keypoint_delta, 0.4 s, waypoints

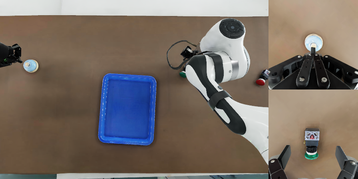R 286 796 212, 2 100 -2, 83 -2 -55, 86. L -514 771 219, 0 100 -1, 72 1 69, 1. Camera 866, 1 99 11, 100 -1 0

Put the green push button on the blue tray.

R494548485495498512497503500 L500500500497500497503500503
